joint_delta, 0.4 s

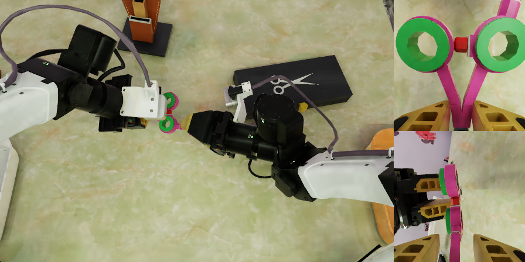R joints 33 97 30 47 -33 63, 290 -10 104, 36 88 -29, 13 -36 -92, 29. L joints -26 98 63 -28 23 68, 331 82 84, 21 -53 -82, -96 5 -27, 18. Camera 2 3 707, 42 -4 -91, -2 -100 4

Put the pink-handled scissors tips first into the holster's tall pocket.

R466436462464469479501 L500500500500499500482
